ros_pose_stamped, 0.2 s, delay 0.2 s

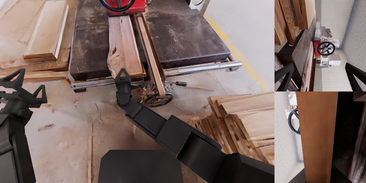R 599 94 16, 100 9 2, 2 1 -100, 20. L 480 413 110, 100 -3 1, -1 0 100, 99. Base. Camera 218 25 481, 50 0 -87, 0 -100 0
right_pose: {position: {x: 0.5994, y: 0.0937, z: 0.0160}, orientation: {x: -0.515, y: 0.473, z: -0.482, w: 0.529}}
right_gripper: {position: 0.0198}
left_pose: {position: {x: 0.4804, y: 0.4132, z: 0.1104}, orientation: {x: 0.508, y: 0.489, z: 0.493, w: 0.510}}
left_gripper: {position: 0.0988}
base: {forward: 0.0000, left: 0.0000, turn_left: 0.000}

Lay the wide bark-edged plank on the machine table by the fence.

right_pose: {position: {x: 0.6123, y: 0.0918, z: 0.0148}, orientation: {x: -0.511, y: 0.478, z: -0.483, w: 0.525}}
right_gripper: {position: 0.0000}
left_pose: {position: {x: 0.4805, y: 0.4132, z: 0.1103}, orientation: {x: 0.508, y: 0.489, z: 0.493, w: 0.509}}
left_gripper: {position: 0.0999}
